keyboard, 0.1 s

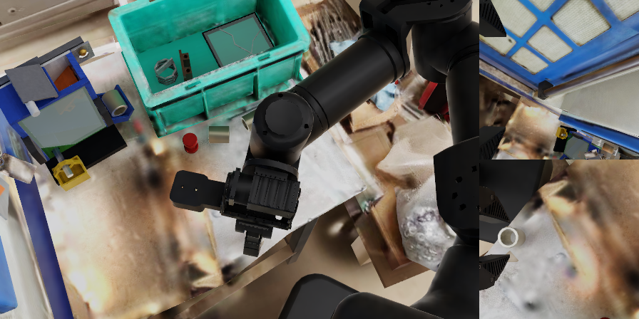R 29 957 227, 0 100 0, 22 0 98, 43. L -174 492 -144, -45 82 36, 62 -1 79, 108. Camera 1032, 0 94 35, 100 0 0

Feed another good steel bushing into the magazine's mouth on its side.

R> a1 f8
